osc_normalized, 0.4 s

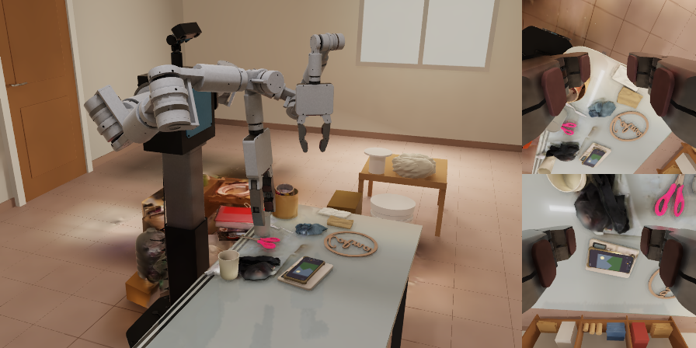R 442 -262 200, 10 1 -99, 1 100 1, 101. L 456 331 258, 1 0 -100, 95 32 1, 64. Camera 939 -1681 895, -32 88 -34, 94 34 0

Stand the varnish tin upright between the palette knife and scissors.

[0.045, -0.129, 0.030, -0.004, 0.018, 0.044, -1.00, 0.000, 0.000, 0.000, 0.000, 0.000, 0.000, -0.30]
